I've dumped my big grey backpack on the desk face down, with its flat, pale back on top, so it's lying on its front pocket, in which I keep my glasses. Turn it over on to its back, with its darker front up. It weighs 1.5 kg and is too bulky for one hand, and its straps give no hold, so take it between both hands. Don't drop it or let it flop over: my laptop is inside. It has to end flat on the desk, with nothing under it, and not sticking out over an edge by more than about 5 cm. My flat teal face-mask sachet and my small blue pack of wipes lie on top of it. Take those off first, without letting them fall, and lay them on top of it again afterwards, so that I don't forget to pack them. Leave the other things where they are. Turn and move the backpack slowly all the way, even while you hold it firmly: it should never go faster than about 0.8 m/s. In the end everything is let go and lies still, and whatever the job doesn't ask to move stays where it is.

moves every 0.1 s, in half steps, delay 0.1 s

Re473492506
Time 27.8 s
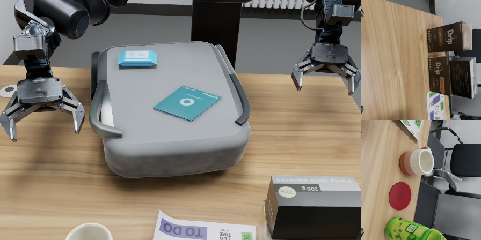C537 R440624390519559421403500476106e451589513 L582625435486559420402501518107e600564558

Re443482513
R497504505e430476516
R497506507e429472514
R497506507e433468511
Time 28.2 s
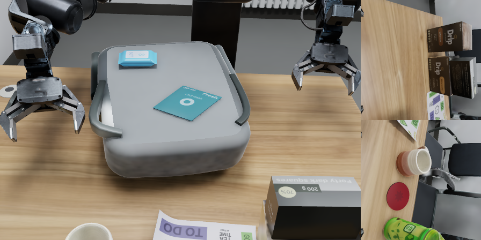C537 R441623389519558421403501477106e442585514 L582625435486559420402501518107e600564558

R497508507e432466509
R493508506e425458505
R491506506e420450502
R491506506e418444498
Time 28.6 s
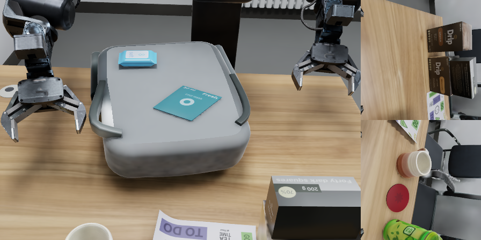C537 R441623389520558421403500475106e431579515 L582625435486559420402501518107e600564558

R493506506e419440494
R493506506e422436489
R495504505e425432484
R493504506e428430479
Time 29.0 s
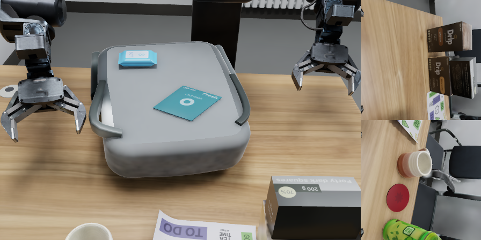C537 R441623390520558421403499475106e420571514 L582625435486559420402501518107e600564558

R491504504e431426475
R488504503e436424469
R488498501e443428466
R486498501
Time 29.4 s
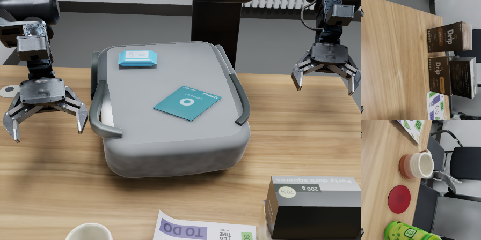C537 R442624390521558422403500474106e411562511 L582625435486559420402501518107e600564558

R486500501
R490500500
R494500501
R496500501
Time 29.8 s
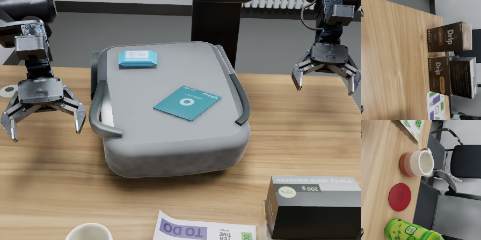C537 R441624390520559421403500475106e408558509 L582625435486559420402501518107e600564558

hold
hold
hold
hold
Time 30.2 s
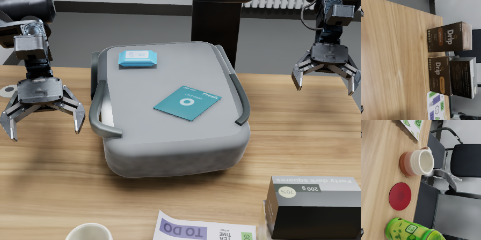C537 R440624390519559421403500476106e407557508 L582625435486559420402501518107e600564558

hold
R505476515503486505479 L479482499509506496500
R513450532508472510479 L458464495519512494500
R516440542511466514484 L445442484517516492500e542548439
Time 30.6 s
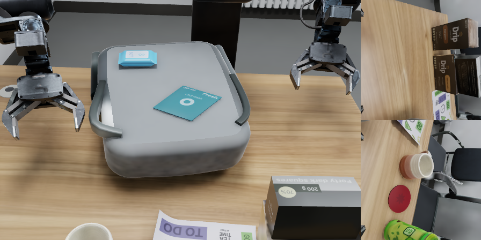C537 R442619392525561425406498467089e404549507 L579623436485566427402502522107e602567554

R516444546511466514500 L447440481515514493500e534564416
R517450549511464514500 L445442482515516493500
R518456553511464514500 L442442478515516493500
R523472565513464513500 L439450477505516497500
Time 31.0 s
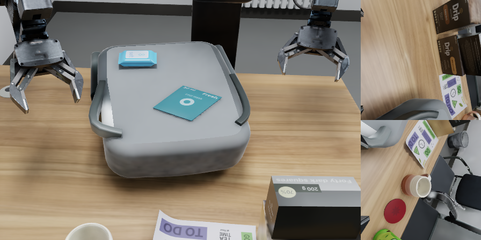C537 R445606400536568436417492444086e397533506 L569615436483579441405504532107e605578539

R515496548510480506500 L457460473504510499500
R517494547509484504500 L460476488519508494500e582524328
R524490562510472510500 L464478484526508486500e596512288
R530486567508468510500 L447466481531512485500e641474236
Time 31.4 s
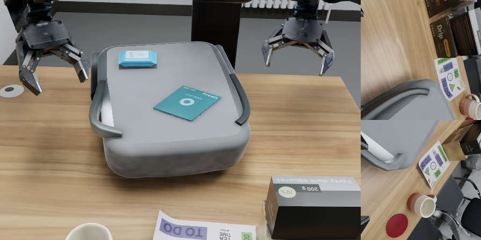C537 R449603410542575449430491429086e397530511 L558613434478578442408503539107e609585521

R529500573510470510500 L440458481533512484500e657440204
R529506573510472510500 L447466485540512479500e651408187
R523506554510482506500 L484488493542504470500e622402231
R523510554509482504500 L505514493543500462500e581394260
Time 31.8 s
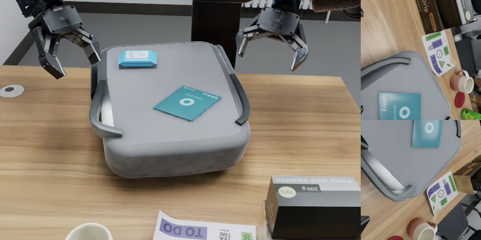C537 R455602423546580462446491416086e398531516 L541605432468581450412495548107e620581493

R525512566508476508500 L497526486533502464500e535402301
R524512560508480506500 L485516481515504476500e500434371
R524512562510480506500 L463506482508508488500
R526512568510476508500 L444508488511508493500
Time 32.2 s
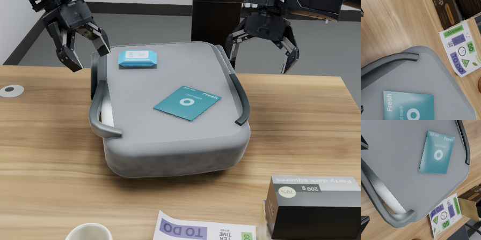C537 R459604433546584473460492409086e398530519 L538608431482592466413501550107e624568463

R524510560510480506500 L448506487507506496500e461474435
R524512560510480506500 L450504489507508494500
R526512568508474508500 L442506490509508494500
R524510562508478506500 L449506491507506496500
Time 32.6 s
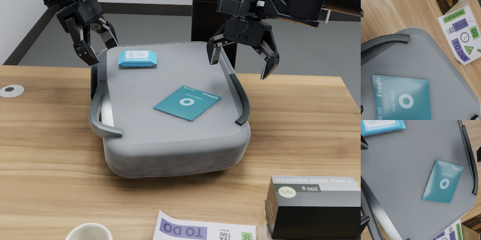C537 R464605445544588485477495403086e398529520 L526610429484595474416500554107e615565451

R526510562510480506500 L451506491509506496500
R524510562510478508500 L449508491509508496500e449466448
R524510560510478506500 L449506491507506496500e453458447
R515508538507488503500 L475502489
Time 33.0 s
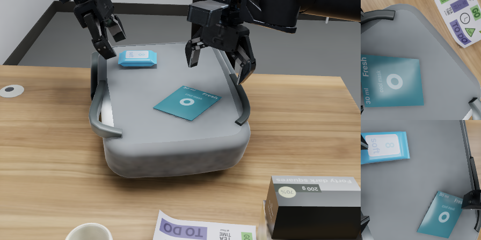C537 R468606454542591494490498401086e398527520 L517611428484597481418498557107e606562444

R513506532505490503500 L478502493502504498500
R512506534505488505500 L476504495505504497500e475468473
R514506536507490503500 L475502497506504499500e476460466
R511506530505492503500 L483500489
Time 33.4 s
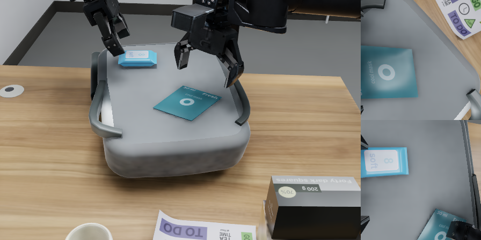C537 R470607460540592499498500400086e397526519 L512612427485598484419497559107e601557439

R508504525505492503500 L487502495502502498500
R507504523504494501500 L485502499e483468479
R506504519502496502500 L487502499e486460476
R507504521504494501500 L492500492499502496500
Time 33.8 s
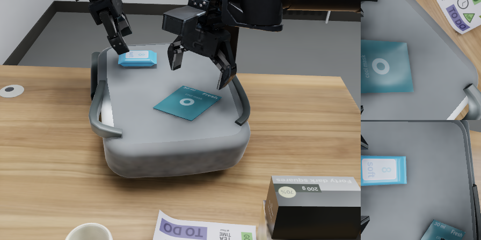C537 R472608464538593503502502400086e397526517 L509612427486598486420497560107e597552435

R506504519504494501500 L491502496
R506502517 L489500498
R503502514 L494500501e493476487
R500502510 Le495476489
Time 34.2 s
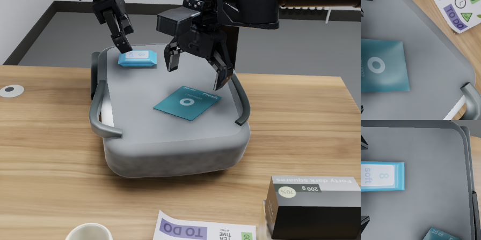C537 R472608466537593504505503400086e397525517 L507613426486598487420497560107e595548433

R502502508 L501498496
R501502506
R501502506
R501500504
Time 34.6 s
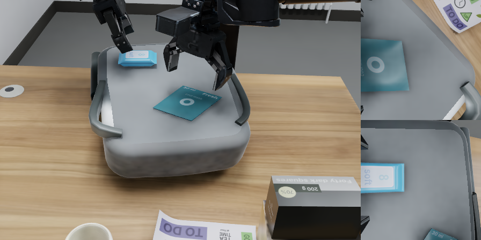C537 R472608466537593505505503400086e397525517 L507612426487598486420498560107e595546432

R501500504
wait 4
R505516505 L496520499502502500500
R510528510 L489536498
R511532514502498502500 L492538500502502500500
R508526510 L493532504
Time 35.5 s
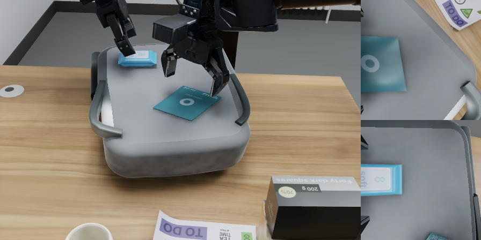C537 R474611468538593505505503400086e396525514 L505616425486598487421497561107e593547432

R505520505 L494526501500502498500
R502510500 L497516503e491494496
R501508496 L498514502e495494497
R503508493 L499512496
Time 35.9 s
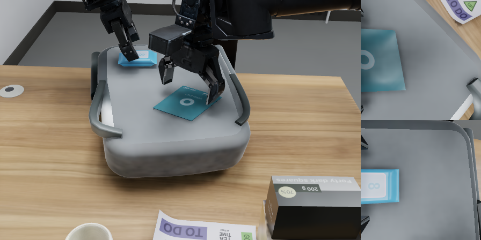C537 R476615470537593507506505400086e396524508 L504621426487598488422497562107e591548432

R501508494 L499514496
R501508496 L498514498
R503510495 L498516500
R503510495 L498516502
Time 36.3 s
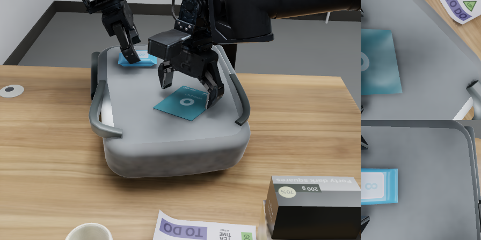C537 R476617470537593506505505400086e396524505 L504623425487598487421497562107e590548432

R501504494 L500510502
R499500494 L500504502
R498500492
R499500494
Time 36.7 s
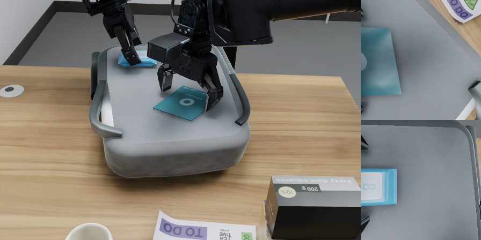C537 R476618470537593507506505400086e396524503 L504624425487598487421497562107e589548432

R499500494
R501498496
R499498496
hold
hold
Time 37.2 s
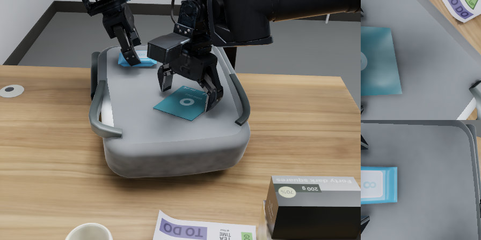C537 R476618469537593506506504400086e396524503 L504624425487598488421497562107e589549432

hold
hold
R500500500500500500460 L500500500500500500477
R500500500500500500460 L500500500500500500477
R500500500500500500469 L500500500500500500482
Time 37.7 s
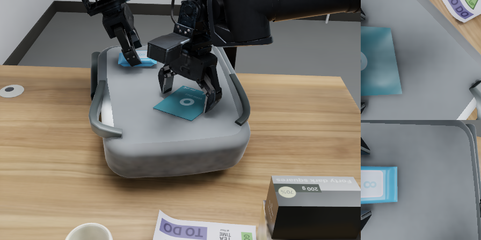C537 R476618469537593506506504400055e396524503 L503624425487598487421497562091e589549432

R500500500500500500489 L502502502502500500494
R500500500500500500492 L502502502502500500494
R500500500500500500492 L502502502500500500494
R500500500500500500492 L502502502500500500504
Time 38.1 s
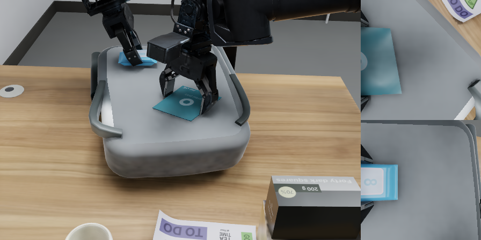C537 R476618469537593506506504400052e396524506 L503624425486598488422497562091e591548432

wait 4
R492466494 L514466497
R486434485 L523432495
R473446463496508499490 L541438481497508503500
R458474448494512499490 L555464473495514503500
R460492458498510500490 L552484476496510501500
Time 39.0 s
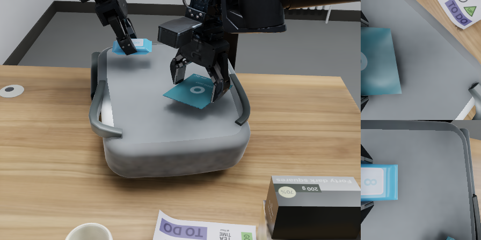C537 R471609464537593505503504400052e397526515 L513616424487599489425497566090e598544432

R457498456498510500490 L549488479496508501500
R452500451498510500490 L557490479497512503500
R445502447498510500490 L566492475498512502500
R463500463498506500490 L544490478498506500500
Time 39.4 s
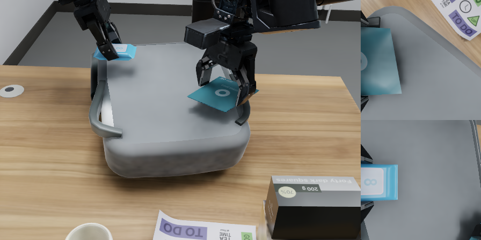C537 R462609456538593503497504400052e397527519 L525616422485598490430497572090e608541433

R463500461498508502490 L542490478496506501500
R457500456498508500490 L553492480497510503500e545496517
R447500446498510500490 L568492474496510501500e552496523
R463500463498508500490 L544494484498506502500
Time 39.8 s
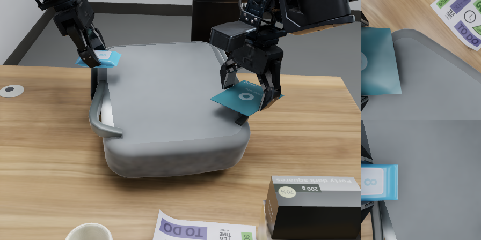C537 R454609448538593500491504400052e397527518 L537616418485598490435498576090e616539436

R463500461498506502490 L542494484498508502500
R457502454498506500490 L555494481497510503500
R447502446498508500490 L568494474496510501500
R463500463500506500490 L543492482498506500500
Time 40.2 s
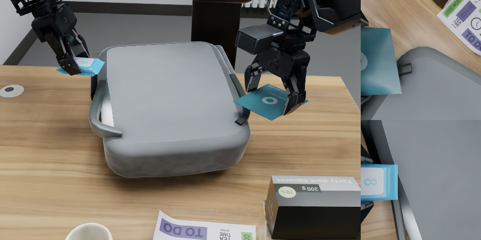C537 R445609439538593497486502401052e397526514 L549617416484598491441497580090e624538440

R463500463500506502490 L543492482496506501500
R457502456500508500490 L554492477497512503500
R447502448498508500490 L568492474496510501500
R463502465498506502490 L543490482496506501500
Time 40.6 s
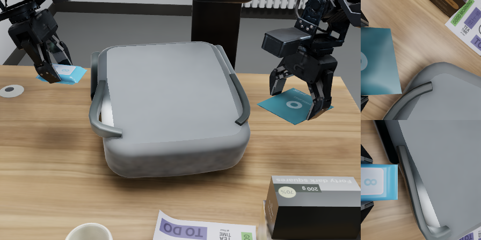C537 R438609432538593495482502402052e396525510 L558617414483598492445498584090e630536444

R463504465498506502490 L543492482498508500500
R458506458500508500490 L554492477496512501500
R448506450500510502490 L570492474496510501500
R466502467 L546494486498506500500
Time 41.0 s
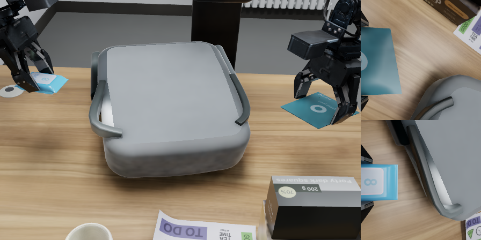C537 R428610423537593492475502403052e396522504 L572618410482598493452498588090e638533450

R469516470498504502490 L542504484496508501500
R465532465498508500490 L549516481496512501500
R460538470502508502490 L556520483498510500500
R470554484504504501490 L540534487498508500500
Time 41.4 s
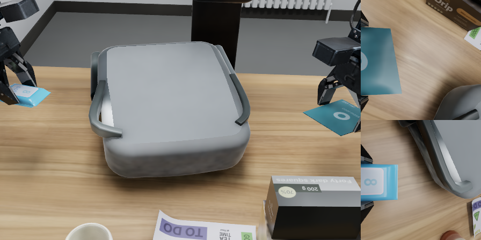C537 R422614415537592488471500404052e396519495 L582621408481598493458498591090e642531454

R477570489502504502490 L532550487498508500500
R481578498505504503490 L529558491500506500500
R484578502505504503490 L526564496500504500500
R486580503 L521566493498506500500
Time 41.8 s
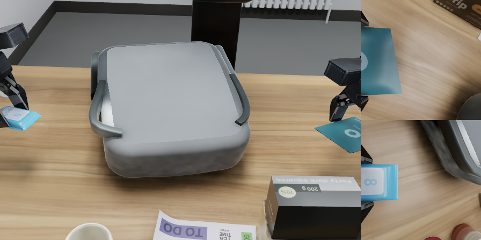C537 R418626410536592486467498406052e399518483 L588632406481598493463500593090e644533456

R487584505506502501490 L518570496500506500500
R492562510506502501490 L507546496
R494554510505502503490 L505542497500504500500
R496552501 L504540489498508500500e490528500
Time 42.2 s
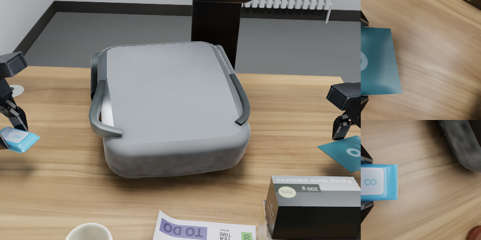C537 R416637410535593486465499406052e403522474 L591643405480598493466500594091e642537456

R497550503502502500490 L507542496e490530502
R497544507 L501532494498502500500
R498534509 L498520492
R501528506 L496516491
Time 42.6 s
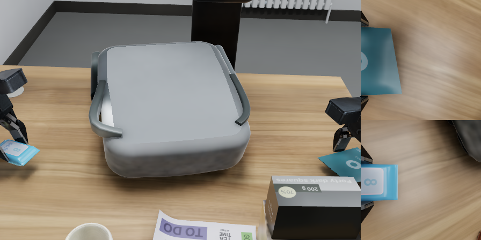C537 R415644409535592486464499407052e405526470 L593650406481598494468500595091e641541457

R501524504 L496516493
R501522506 L496514493
R501520506 L496510493
R503520505 L496510491
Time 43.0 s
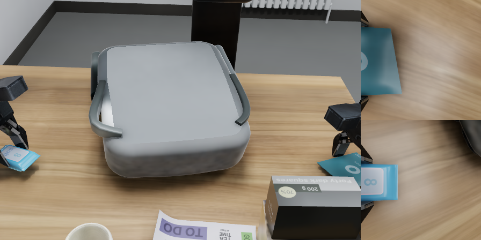C537 R414648409535592486464500407052e407529468 L593654406481598494468500595091e640543456

R503520505 L496510491
R503520505 L496510491
R503514505 L494504491
R503510505 L494500493
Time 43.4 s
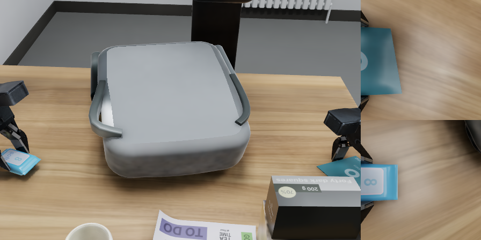C537 R414650409535593486464500407052e408531467 L594656406481598494468500595091e639544456

R503506505 L494498493
R503506505 L494498493
R503506505 L494498493
R503504505 L494498493
R503504503 L494498493
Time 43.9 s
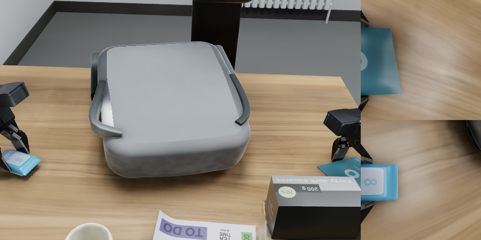C537 R414650409535593486464500407052e408531467 L594656405481598494468500595091e639544456

L497498495
L497498497
hold
hold
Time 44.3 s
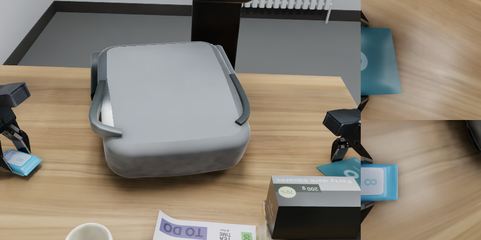C537 R415651410535593486464500407052e408532467 L593656405481598493469500595091e639544456

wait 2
R500500500500502500540 L500498500500502500514
R500500500500502500540 L500500500500502500510
R500500500500500502535 L500500500500500502507
R500498500500500502516
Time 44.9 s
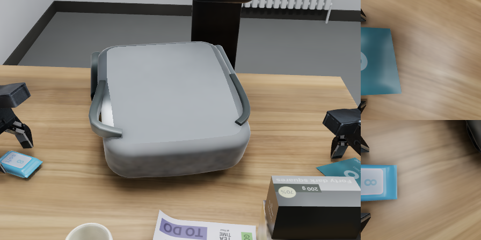C537 R415651410535593486463500407091e408532467 L593656405480598493469500595101e639544456

R500498498500500500505
R497496497
hold
hold
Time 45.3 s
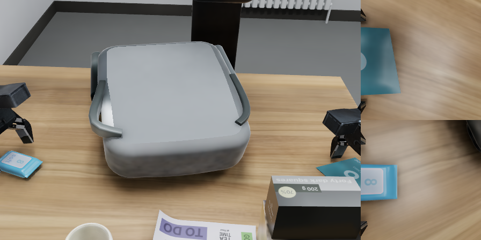C537 R415651410535593486464500407096e408531467 L593656405480598493469500595100e639544456

R500488500 L500488502
R500476500 L500476500
R503452505502502498500 L493450506500500502500
R507434513503502495500 L487432513503498503500
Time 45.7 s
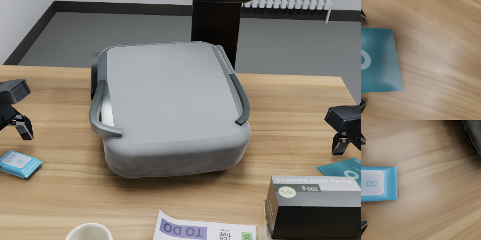C537 R415647411535593488463502407096e406528469 L593652406480598495469499595100e641542457

R511446514511508485500 L478444519510490516500
R513466513519514477500 L471464525516484525500
R511484520523514476500 L473476537518480527500
R515490529523514476500 L469480544520480526500
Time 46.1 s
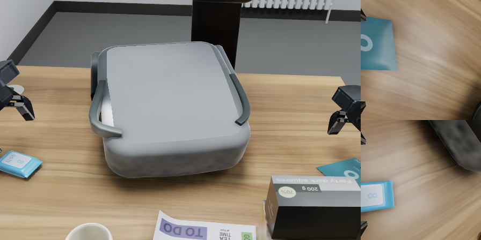C537 R417638414545589495458516411096e404524472 L588644411468595501462486591100e644538460

R517494537525514476500 L467480546520482526500
R517492539525514476500 L467480546518482527500
R515494538526514478500 L470480548518482527500
R517494537525514476500 L468480548520482526500
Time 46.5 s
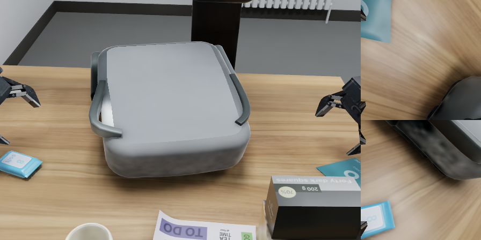C537 R422635422563578505454542422096e404527472 L581639422447585509454462580100e648538466

R517494537525512476500 L468480548520482526500
R516496542528512477500 L468482548520482526500e513510532
R517496539527514475500 L468482550520480526500e512510534
R519498539527514475500 L466482551521480528500
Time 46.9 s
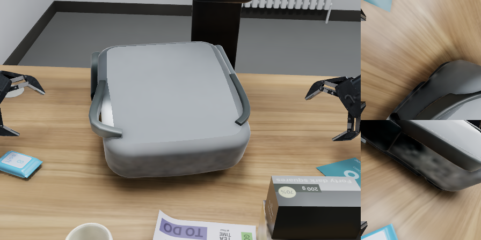C537 R425632429577563511457564436096e405530471 L574634431430571512452442566100e651539471

R519502541528512477500 L468484550523482528500
R523504540525512476500 L468488550522482526500
R525508539525514476500 L467496553520482526500
R524512544528514477500 L464500557522482526500
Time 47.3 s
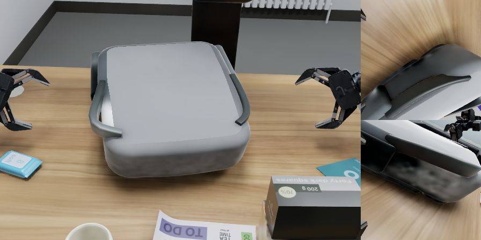C537 R430631435588545512465581453096e407536470 L567631440416553510458424550100e652540476

R526514543529512475500 L462506558524482525500
R528514541527512475500 L461510556522482526500
R530518542528512477500 L457512557523482528500
R528516543527514475500 L458512559523482528500
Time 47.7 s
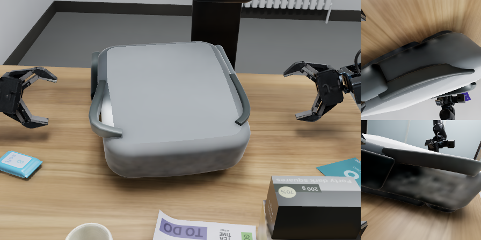C537 R435632442596526510477593473096e410544470 L559631450406534505469410532100e651545479

R530516542529514475500 L458514559522482526500
R529518545529512475500 L458514559524484525500
R519514529517506486500 L474508539516492515500
R516516527514506489500 L477508534511492514500e490530519
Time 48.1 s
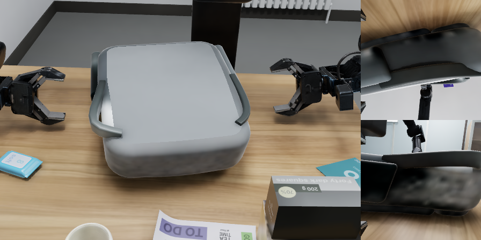C537 R440634449599510505491599490096e414552471 L552633459402518498482403516100e648552482

R517508523515508484500 L474504529512488518500e486534522
R519512531519508485500 L470506538514488517500
R513510520512504491500 L482504520508494508500
R505506511 L487504515508496506500
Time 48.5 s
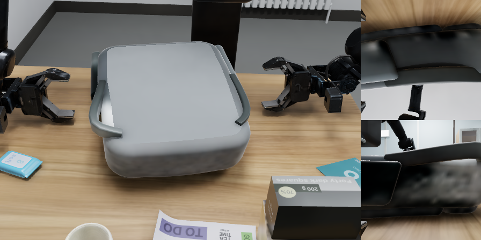C537 R442635452600500500500600500096e416556472 L548634464401509492490401508100e646557485

R503504503 L487502515506494509500
R503502503 L484502518506494509500
R501502504 L486504518508496506500
R501502504 L487502515506496507500
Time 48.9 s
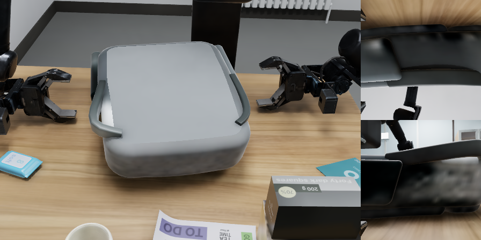C537 R443635452600500500500600500096e417558472 L546634466401504488495400504100e645560486

R501502504 L489502513506496507500
L489502515506496507500
L489502513503496505500
L492502510
